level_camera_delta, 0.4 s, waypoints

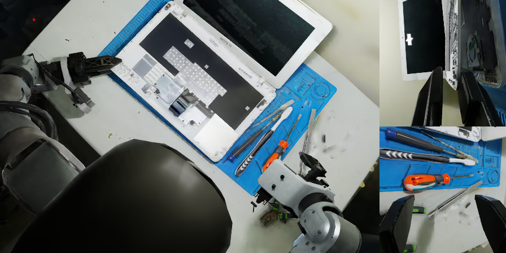R 185 617 30, -6 82 56, 59 -43 69, 59. L -152 674 254, 97 9 22, -10 99 6, 13. Camera 728, 0 98 17, 100 0 0

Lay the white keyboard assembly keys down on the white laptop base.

R501500500499501499501 L497512501491499523501
